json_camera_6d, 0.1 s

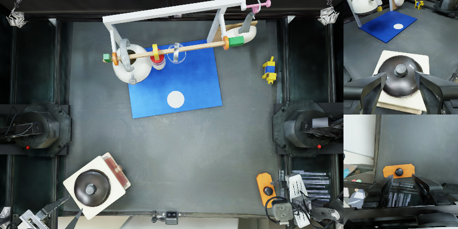R 353 265 787, -36 10 93, -17 -98 4, 53. L -287 266 673, 60 -58 55, 72 70 -4, 46. Camera 870, -1 -6 -100
{"right": {"position": [0.353, 0.265, 0.787], "rotation": [-0.917, 0.139, -0.374, -0.168, -0.985, 0.044], "gripper": 0.053}, "left": {"position": [-0.287, 0.266, 0.673], "rotation": [0.354, -0.418, -0.837, 0.717, 0.695, -0.043], "gripper": 0.046}}

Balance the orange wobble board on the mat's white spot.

{"right": {"position": [0.364, 0.268, 0.789], "rotation": [-0.919, 0.167, -0.358, -0.202, -0.978, 0.062], "gripper": 0.053}, "left": {"position": [-0.288, 0.266, 0.673], "rotation": [0.353, -0.417, -0.837, 0.717, 0.695, -0.043], "gripper": 0.047}}
